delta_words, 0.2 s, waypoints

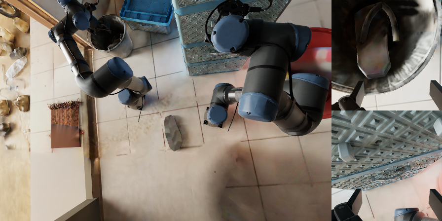R 107 590 343, 13 87 47, 97 -1 -25, 88. L -634 839 651, 6 100 2, 100 -6 6, 88. Camera 1123, -22 97 11, 97 23 0

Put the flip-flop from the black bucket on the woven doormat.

L left 51 down 59 away 13 tipnear 13 ccw 5
